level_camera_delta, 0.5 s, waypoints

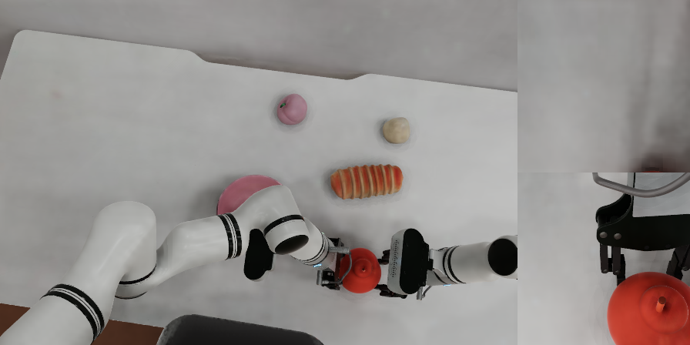R 232 1022 142, -37 93 6, 14 0 99, 41. L 150 1022 153, 37 93 -5, 14 0 99, 44. Camera 1062, 0 95 32, 100 0 0

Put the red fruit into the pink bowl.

R496499500500500501499 L504498500500500499499
